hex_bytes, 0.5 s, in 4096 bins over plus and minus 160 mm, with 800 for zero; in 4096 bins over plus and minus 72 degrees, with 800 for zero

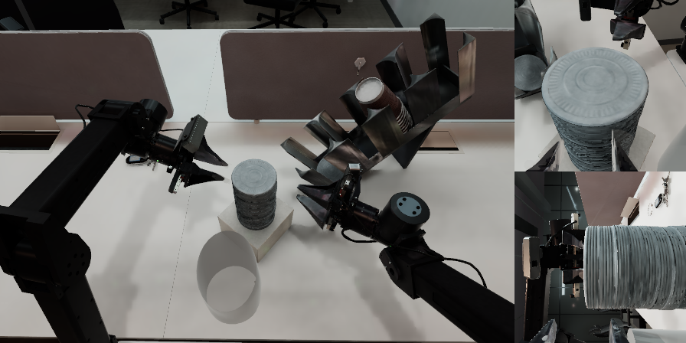R 87 488 314, -88 0 48, 0 100 0, 35. L -85 482 371, 91 39 -13, -15 1 -99, 35. Camera 733, -1 80 61, 100 1 0

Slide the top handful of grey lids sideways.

8008057FF8008008009D480A8068358008008009DB
